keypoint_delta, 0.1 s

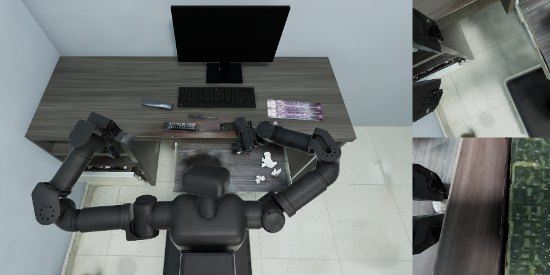R 181 1145 534, -4 98 20, 98 0 21, 20. L -403 986 469, 0 100 0, -43 0 -91, 45. Camera 1159, 0 88 48, 100 0 0

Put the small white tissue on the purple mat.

R500480491504499501494500499 L500500500498500496502500504
